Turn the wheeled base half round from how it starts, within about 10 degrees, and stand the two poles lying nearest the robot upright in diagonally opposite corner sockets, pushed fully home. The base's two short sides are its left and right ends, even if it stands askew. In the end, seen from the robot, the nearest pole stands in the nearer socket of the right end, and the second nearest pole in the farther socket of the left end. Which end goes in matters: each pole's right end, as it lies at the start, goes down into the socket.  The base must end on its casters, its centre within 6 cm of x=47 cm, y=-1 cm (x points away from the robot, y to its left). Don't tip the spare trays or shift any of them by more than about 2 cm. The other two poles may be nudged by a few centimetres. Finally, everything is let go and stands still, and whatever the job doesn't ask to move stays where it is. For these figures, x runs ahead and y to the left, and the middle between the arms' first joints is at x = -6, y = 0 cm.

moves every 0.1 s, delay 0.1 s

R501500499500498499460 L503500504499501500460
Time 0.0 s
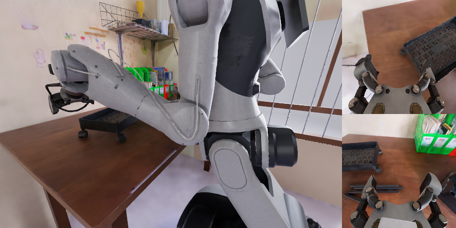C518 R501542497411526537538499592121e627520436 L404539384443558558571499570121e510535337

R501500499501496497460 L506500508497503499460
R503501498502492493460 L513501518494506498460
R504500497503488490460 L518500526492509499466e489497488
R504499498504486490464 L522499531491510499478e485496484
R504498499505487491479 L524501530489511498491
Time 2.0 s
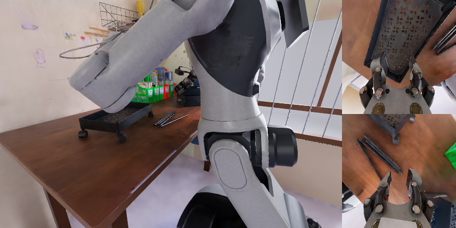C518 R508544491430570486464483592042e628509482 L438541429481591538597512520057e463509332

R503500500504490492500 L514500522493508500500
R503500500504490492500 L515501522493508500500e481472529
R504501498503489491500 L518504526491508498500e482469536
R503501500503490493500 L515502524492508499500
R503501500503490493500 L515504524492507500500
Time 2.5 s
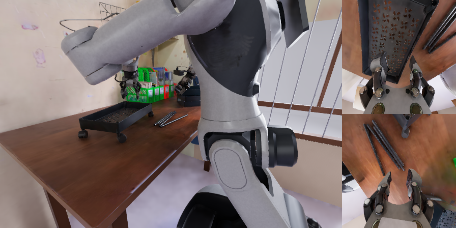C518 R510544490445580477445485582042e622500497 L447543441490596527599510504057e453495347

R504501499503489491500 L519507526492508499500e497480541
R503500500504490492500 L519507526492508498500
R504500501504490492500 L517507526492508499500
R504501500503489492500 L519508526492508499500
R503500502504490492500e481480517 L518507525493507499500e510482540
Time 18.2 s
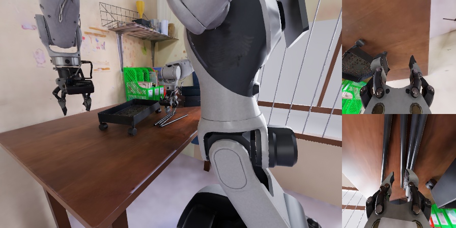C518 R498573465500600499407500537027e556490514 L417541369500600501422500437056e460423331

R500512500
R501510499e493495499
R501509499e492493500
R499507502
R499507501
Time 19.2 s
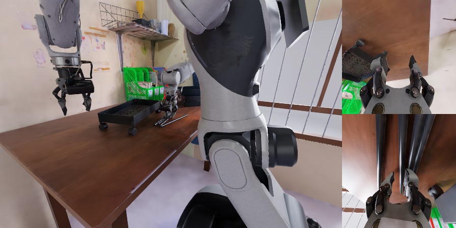C518 R498581466500600500407500537027e554490513 L417541369500600501422500437056e460423331

hold
hold
hold
R500501499500500500473
R500501499500500500473
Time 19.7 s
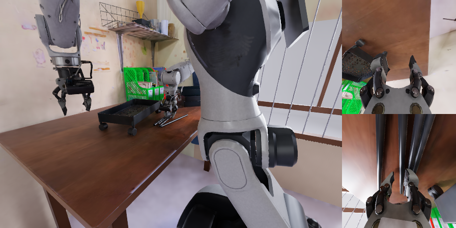C518 R498581466500600500407500536021e553489514 L417541369500600501422500437056e460423331

R500500500500500500485
R500500500500500500490
R500500500500500500490
R500500500500500500490
R500491500
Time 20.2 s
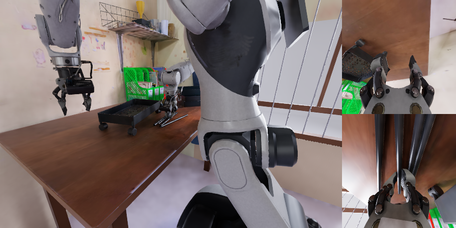C518 R498581465500600500407500537011e554488514 L417541369500600501422500437056e460423331

R500482501
R497471502496503506490
R496465502492507512490
R498464505490509514490
R498466506490509514490
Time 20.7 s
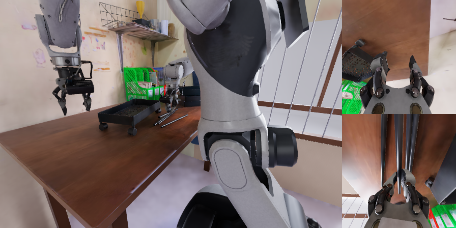C518 R497569465490599492409494542011e562484517 L417541369500600501422500437056e460423331

R498468507490509513490
R498469506490509513490
R498471506490510514490
R499472506490509514490
R500475507490509513490
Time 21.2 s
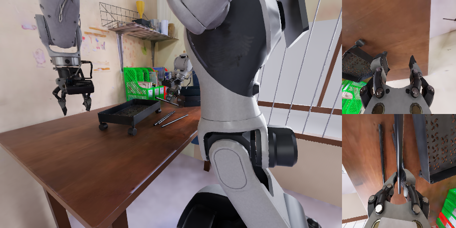C518 R495554466464590476420483558011e584479520 L417541369500600501422500437056e460423331

R499477507490510513490
R500479507490509513490
R501480506491509513490
R501489505495506507490
R503498502
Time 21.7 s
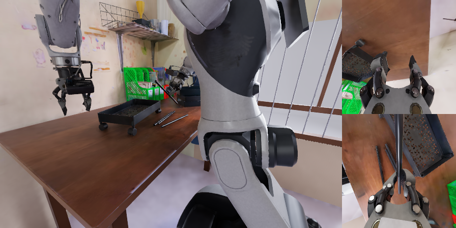C518 R494543468441574469435478572011e602476517 L417541369500600501422500437056e460423331

hold
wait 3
R493495496498501502490
R485491493497503504490
R477485489495504507490
R472482485494504508490
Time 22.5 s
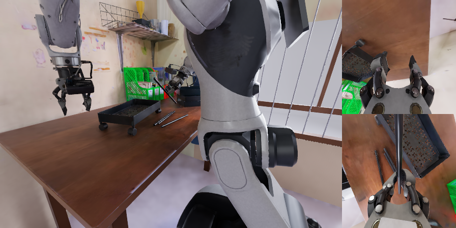C518 R491540467436570468439478576011e601476517 L417541369500600501422500437056e460423331

R471482485494504508490
R481488489496502505490
R481488489496503505490
R473484488494505508490
R470481484494504509490
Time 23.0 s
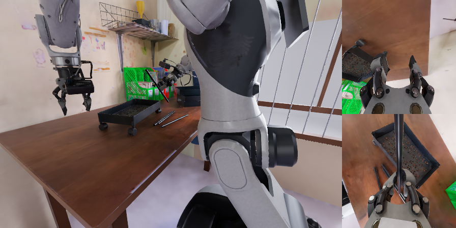C518 R479532461425558468448479583011e593479519 L417541369500600501422500437056e460423331

R480488489496502505490
R479491487496502505490
R471491487495504507490
R468490481494503507490e470521497
R479493487496502504490e480517497
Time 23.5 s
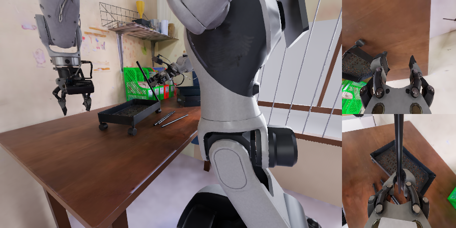C518 R466526454417546468456481588011e582483520 L417541369500600501422500437056e460423331

R479497486496502504490
R471498486496504506490
R466498481495503506490
R477499485497501504490
R477498486497502504490
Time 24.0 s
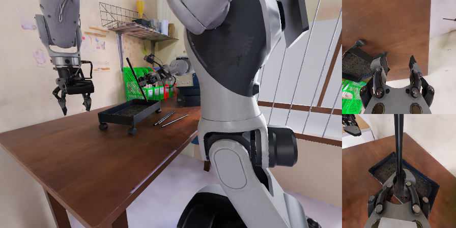C518 R453524447412536470462484591011e569492516 L417541369500600501422500437056e460423331

R470497485496504506490
R466497481495503506490
R477499485496502504490e480518486
R477498487496502504490e482519484
R471498485495503505490
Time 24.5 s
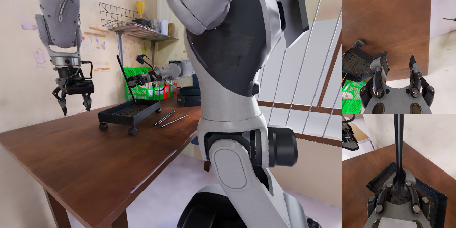C518 R440523441408526472468487594011e557499510 L417541369500600501422500437056e460423331

R466497482495504506490
R477498486497502504490
R477498486496502505490
R470497486496504506490
R467498481495504506490
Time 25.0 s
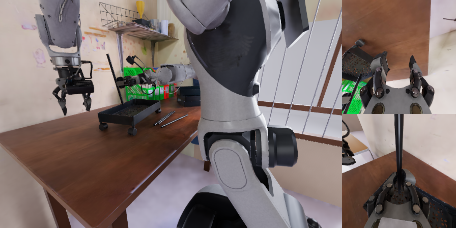C518 R426522435404516476475492596011e547506501 L417541369500600501422500437056e460423331

R477497485496502504490
R479498488497502503490
R477497489497503504490
R478498488497502504490e487512475
R483499489497502503490e490511478
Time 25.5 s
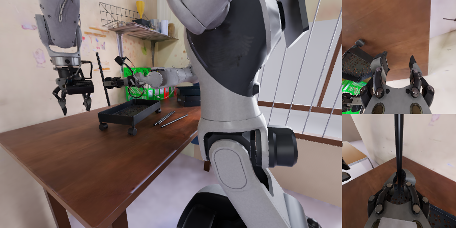C518 R414521428402507480480496598011e537511490 L417541369500600501422500437056e460423331

R486500493497502502490
R489498493498501502490
R493498496
R494499496499501501490
R493499497
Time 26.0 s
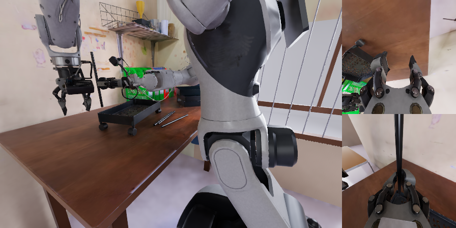C518 R409521425402503482482498598011e534513483 L417541369500600501422500437056e460423331

R493499496499501501490
R493498496498501502490
R493499496
R495500497
R498499499
